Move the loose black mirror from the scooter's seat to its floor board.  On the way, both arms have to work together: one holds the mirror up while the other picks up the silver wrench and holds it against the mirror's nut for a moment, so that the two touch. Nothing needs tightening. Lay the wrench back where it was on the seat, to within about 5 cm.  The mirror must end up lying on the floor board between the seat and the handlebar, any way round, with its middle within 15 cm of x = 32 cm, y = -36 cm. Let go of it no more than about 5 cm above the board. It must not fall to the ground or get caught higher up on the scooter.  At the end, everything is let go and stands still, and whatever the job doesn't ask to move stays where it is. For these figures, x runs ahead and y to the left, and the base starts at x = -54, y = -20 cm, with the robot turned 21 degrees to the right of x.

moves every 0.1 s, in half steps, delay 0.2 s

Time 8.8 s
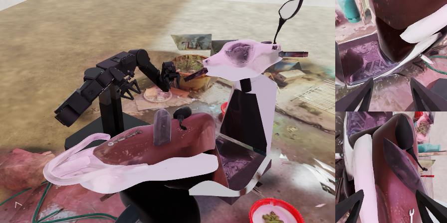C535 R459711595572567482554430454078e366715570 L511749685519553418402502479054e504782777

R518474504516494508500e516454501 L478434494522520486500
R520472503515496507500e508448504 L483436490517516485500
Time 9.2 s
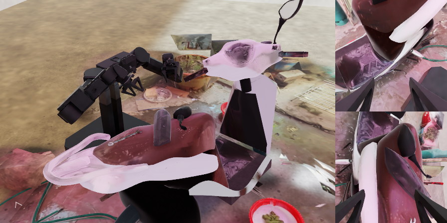C535 R463707597568573494561439450077e370708570 L504734682508562422400509497054e525755774

R521474502512496506500 L509434486519510486500
R520474503515496507500e512454506 L508440480519508492500
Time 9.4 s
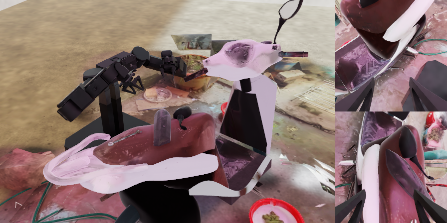C535 R464705598566575498564442449071e372706570 L502730680506567426401513504054e529745773

R516472505519494509500e507446510 L498442474524514492500e521360478
R513472493510498507500 L507434475516510488500e512372482
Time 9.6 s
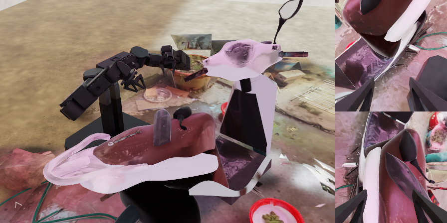C535 R466703600564577505568448448071e374701570 L502724678503574432402515512054e534728770

R510486493507500503500 L511436475517506490500
R504496495 L500442473524512495500
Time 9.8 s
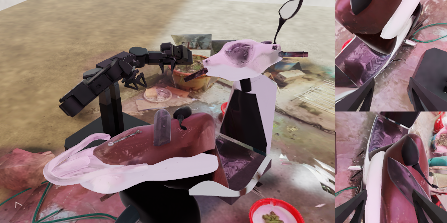C535 R467701600562578507569450448071e375699571 L502718676505576435403519515054e535720768

R499496496e481470511 L499436468516512491500e490384473
R499496496e478462514 L505436469516508491500e478382479
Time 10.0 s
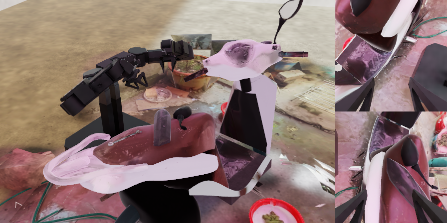C535 R467701600562578508569450448071e375698571 L501714675502582442404519523054e534708766

R495494486498506501500 L503442473521510492500
R494496482500506500500 L502436469516508491500
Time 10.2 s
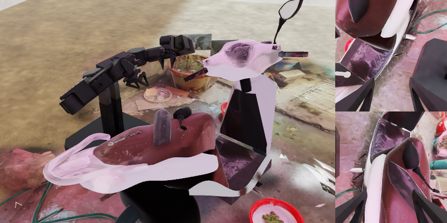C535 R468701601561578510571451449071e374695572 L501708672503586449407520530054e532695763

R497498490 L502460479508504497500e472426488
R499496496e481470514 L505470486508502497500e475440493
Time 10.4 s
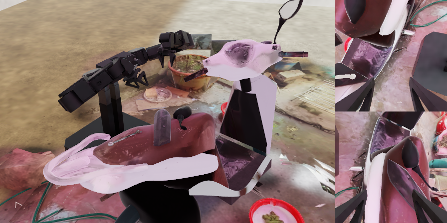C535 R468701600561579509570451448071e374694572 L500703669503588453409521534054e530686761

Re479466515 L505468489512502496500
R495494494 L501464484508502497500
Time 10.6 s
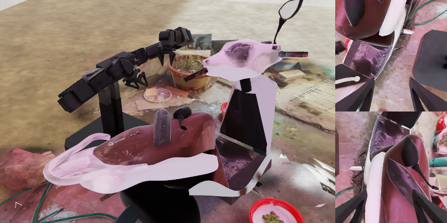C535 R468701600562578511570452447071e373693573 L500702669503589455409521536054e528682760

L498470484505504496500
L500476490506502498500e472452495
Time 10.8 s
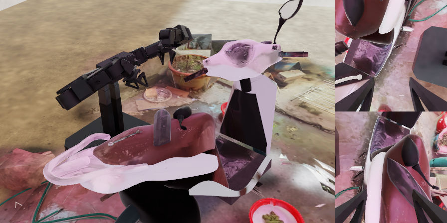C535 R468700599561578508569451447071e372691574 L500699667503591458410521538054e527679759

Re488476511 L500476490506502498500e470450497
Re487472512 L501474492504500495500
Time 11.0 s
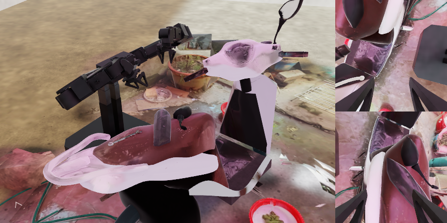C535 R468700600562578509569451447071e371690574 L500698667502592460411520540054e524675758

R498498497 L500478490503500498500
L497480490506502498500
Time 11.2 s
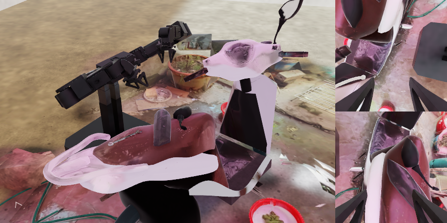C535 R468701600561579509570451447071e371689575 L500696666504592461411521541054e523672757

L497484492e475464496
L499486496e478472504
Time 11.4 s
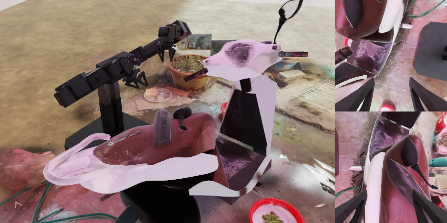C535 R468700600562578508569451447071e370688575 L500695665503593463412520543054e521670756

L503490500
L502494499
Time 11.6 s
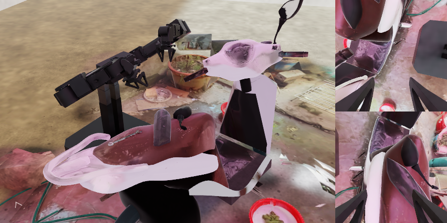C535 R468701600561579509570452447071e370688575 L500694665504593464412521543054e520668756

L502492499
L502492499
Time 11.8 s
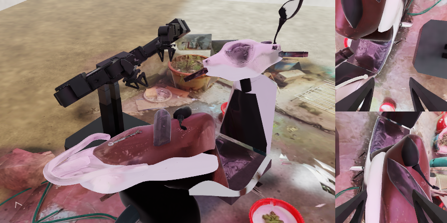C535 R468701600561579509570451447071e370688575 L500694665504593464412521543054e520667756

L500492500
L499496498
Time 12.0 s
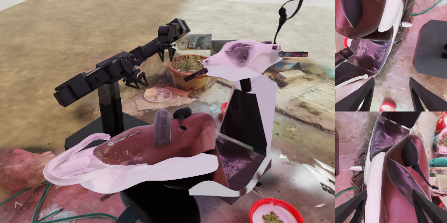C535 R468701600561579509570451447071e370688575 L500694665504593464412520542054e519667756

hold
hold
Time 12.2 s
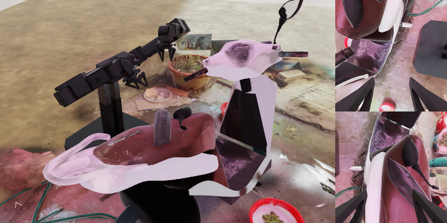C535 R468701600561578509570451447071e370688575 L500694665505593464412521542054e519667756

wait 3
B503496495
B507493492
B510490489
B513487487
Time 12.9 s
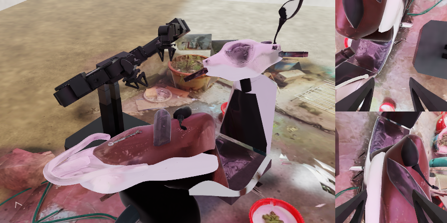C535 R467701599561578508569451447071e370688575 L500694664505593464412521543054e519666755

B514486486
B514485486
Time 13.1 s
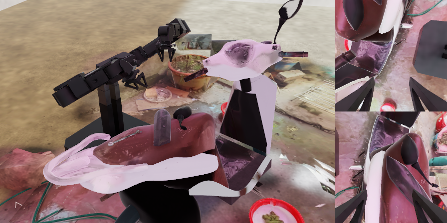C535 R466701596562578508569451446071e368688574 L499694661504593464413521544054e520666752

B514485487
B514486487
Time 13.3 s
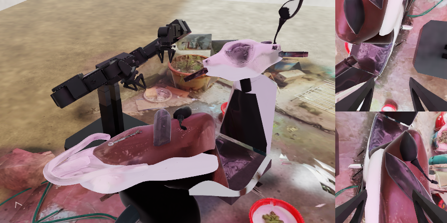C535 R465701593562578507568451445071e367688572 L499694657504593464413521545054e521666748

B515486487
B515486487
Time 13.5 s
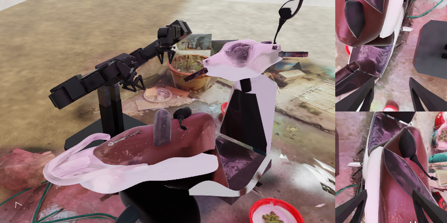C535 R464701590562578506567451444071e365688570 L498694654503593464414521546054e522666744

B515486487
B515486487
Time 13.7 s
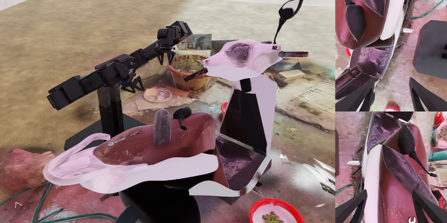C535 R463701586562578505567451443071e364688568 L498694650503593464414521547054e523666740

B514486487
B514486487
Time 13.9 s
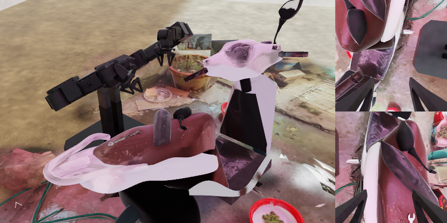C535 R461701583562578504566451442071e362688566 L498694646502593464415521548054e524666736

B514486487
B514486487
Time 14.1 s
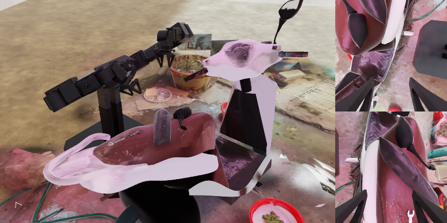C535 R460701580562578504565451442071e361688564 L497694642502593464416521550054e524666732

B515485487
B515485487
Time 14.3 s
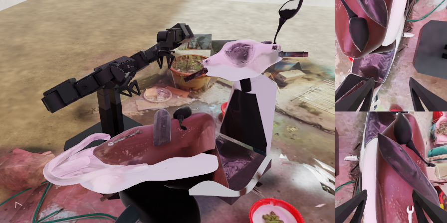C535 R459701577562578503564451441071e359688562 L497694639501593464416521551054e525666728

B515485487
B515486487
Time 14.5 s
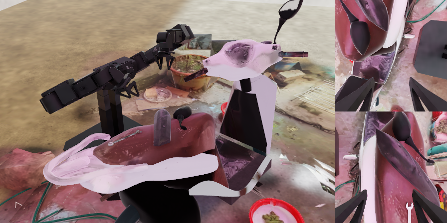C535 R457701573562578502563451440071e358688560 L496694635501593464417521552054e525666724

B514486487
B514486487
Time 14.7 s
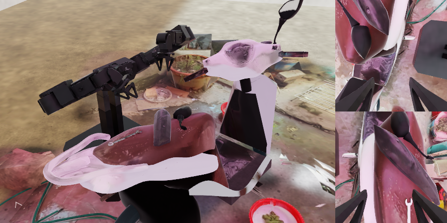C535 R456701570562578501563451439071e356688558 L496694631500593464418521553054e526666720

B514486487
B514486487
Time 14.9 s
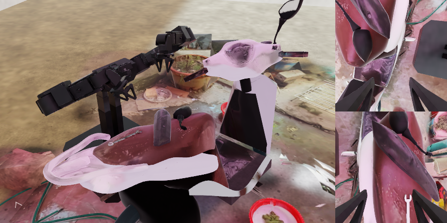C535 R454701567562578500562451438071e355688556 L495694628500593464418521554054e526666715

B515486486
B515486487
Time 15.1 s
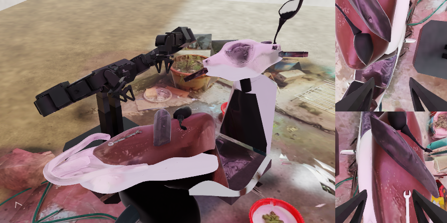C535 R453701564562578500561451438071e353688554 L494694624499593464419521555054e527666711

B515486487
B511489491
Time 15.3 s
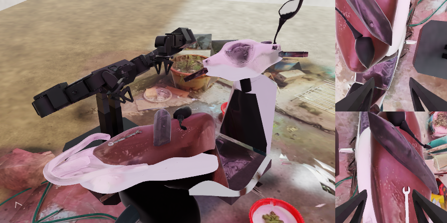C535 R451701561562578499560451437071e351688552 L493694620499593464420521556054e527666707

B508493494
B504496497
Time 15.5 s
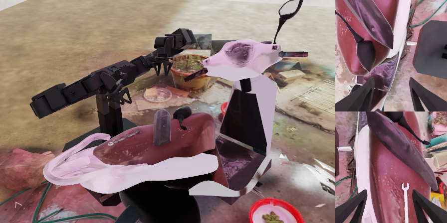C535 R450701558562578498560451436071e350688551 L493694617498593464420521557054e527666704

hold
hold
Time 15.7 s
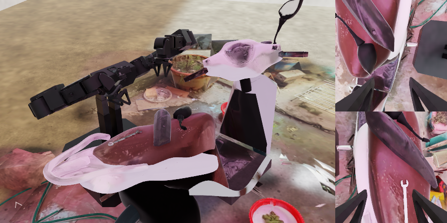C535 R449701557562578498559451436071e349688550 L492694615498593464421521557054e528666702

hold
R497506477503502506491 L525504460504490504500
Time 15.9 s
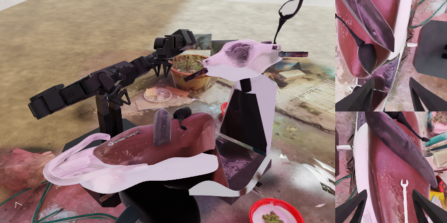C535 R449701556562578498559451436071e349688550 L492694615498593464421521557054e528666701

R494512452504504513491 L550508420509478508500
R498514436509506517491 L563516391511470511500
R500514436510506515500 L566518391511468511500e474478408
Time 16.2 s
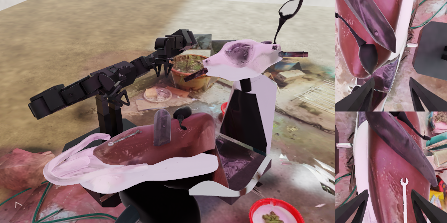C535 R448702552559581497561453436062e349688550 L496694609498594466417517553054e527666696

R506516442509504517493e530468504 L568514393510468510500e469478411
R505522443509504517495e534462505 L568510396510468510500
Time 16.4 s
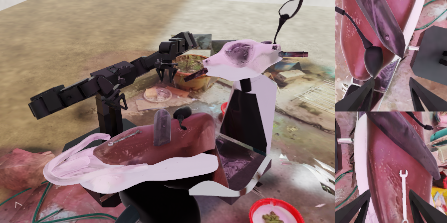C535 R446702545555584497561458433059e351687550 L502697598497595470411512545054e525664687

R500512439506506517492 L554522402496468504494
R502506441506506514495 L545548410486466500494
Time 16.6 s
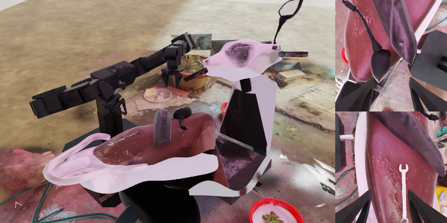C535 R446706538547588500564466431053e354683550 L509697585498596471406508532053e522663676

R503510436505506515492 L529566439481470493494e494504472
R505514441507504515495e552458506 L509566453477476489500e495502485
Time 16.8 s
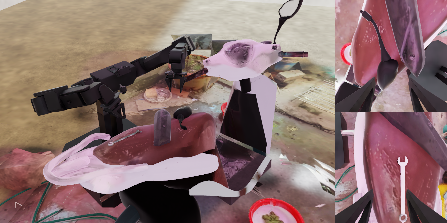C535 R445707534544590500564469430049e357682550 L513701578501594467403509523048e521664672

R505516441507506515492e561452509 L495572470480482483495
R499510435503508520495 L480572472479486485500
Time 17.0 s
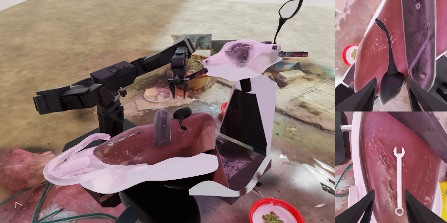C535 R445710527538593503566476429043e362678550 L517707570510589455401514506045e521665670

R505506460502506510500 L480568489493496490500
R512514481500506503500 L475558503506506497500
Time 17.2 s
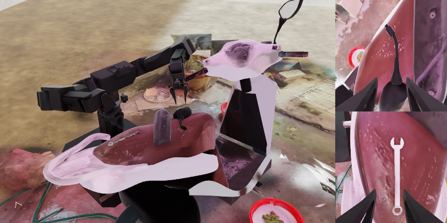C535 R444710522533594504567480428039e366675551 L517710568517584448402518498042e522665669

R511512503 L486526503
R510508507e509492503 L492510503
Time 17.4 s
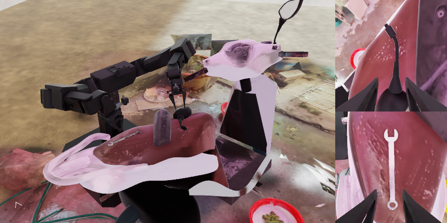C535 R444711520532595502565480427039e369674551 L515716568517585449402519499042e522667668

R507504507e507490504 L492508503
L492508503
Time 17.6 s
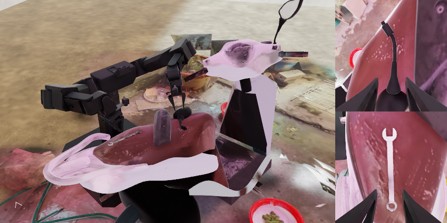C535 R446712520534594504565480426039e369674551 L515716568517584449402519499042e522667668

R506494506 L492508503
R506494506 L492508503
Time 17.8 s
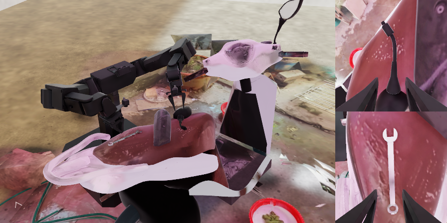C535 R445713520533594504564481426039e369674551 L515716568517584449402519499042e522667668

R507494507 L494506503
R506496506 L499504501
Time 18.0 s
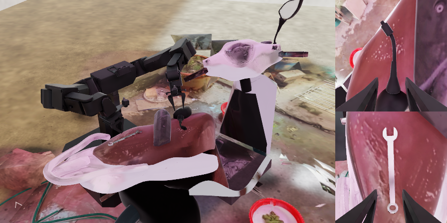C535 R445713520532595503564481426039e369674551 L514717568517585449402519500042e522667668

R504498504
R503498503
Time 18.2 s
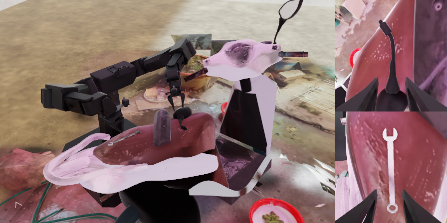C535 R445712520532595503565480426039e369674551 L514717568517585449402520500042e522667668

hold
hold
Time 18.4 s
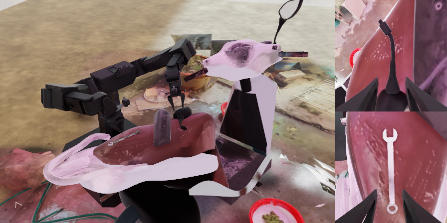C535 R445712520532595503565480427039e369674551 L514718568517584449402520501042e522667668

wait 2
L506520494
L511540488
L513556490
L511554491
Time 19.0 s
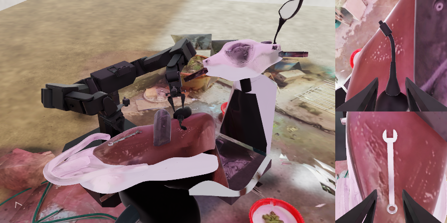C535 R445712520532595503565480427039e370674551 L515721567517584449402520501042e523669667

L504546493
L497546497e515530490
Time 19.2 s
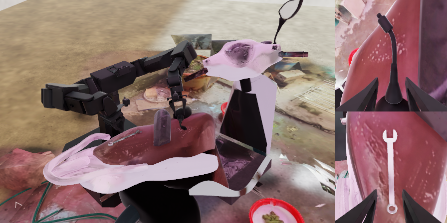C535 R445712520532595503565480427039e370674551 L517726566517584449402520500042e524671665

L494536500e515526493
L492526500
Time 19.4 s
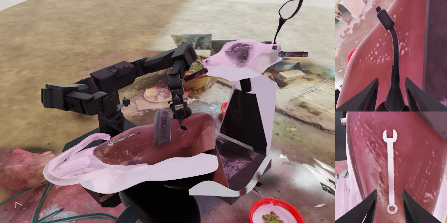C535 R445712520532595503565480427039e370674551 L518733566518585450402521500042e526675663

L499498499499502501460
L499498501499502501460
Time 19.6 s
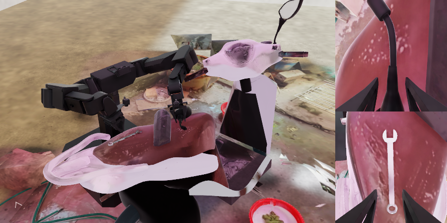C535 R445712520532595503565480427039e370674551 L517734566517585450402520500042e527676663

L503496500499500501473
L503494500499498501488
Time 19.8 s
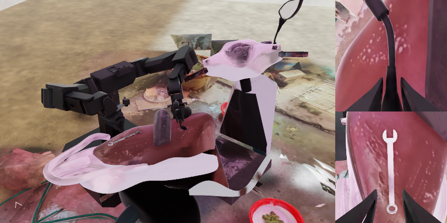C535 R445712520532595503565480427039e370674551 L517735566517585450402520501014e527676663

L503494500499498501488
L501494501499500501488
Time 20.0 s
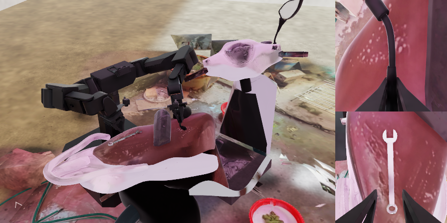C535 R445712520532595503565480427039e370674551 L517735566517585450402520501014e527676663

L501482501
L500470500
L503440497
L506416497
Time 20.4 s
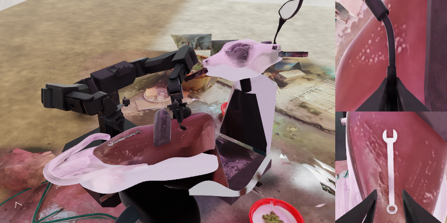C535 R445712520532595503565480427039e370674551 L516735566516586451402520502014e527676663

L497388486491502497490
L486386480490508499490
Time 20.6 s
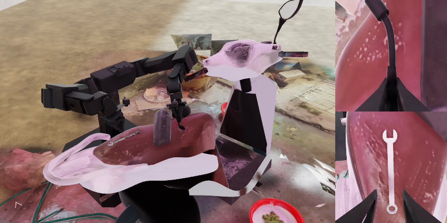C535 R445712520532595503565480427039e370674551 L515731567515587452402519504014e526674664

L461398474494518500490e483478495
L441408468494526500490e480484481
